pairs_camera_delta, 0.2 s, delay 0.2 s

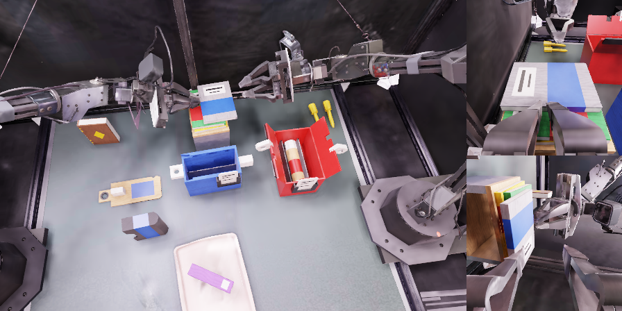R 29 -157 700, -97 15 19, -24 -38 -89, 38. L -93 -136 736, 90 0 44, 21 88 -43, 3. Camera 732, 0 -44 -90

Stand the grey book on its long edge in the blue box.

R: position x=+1 y=+9 z=+32 rotation rx=-2.3 ry=-9.6 rz=+6.0 grip=-1 | L: position x=+3 y=+3 z=-1 rotation rx=+0.1 ry=+0.1 rz=+0.7 grip=-1
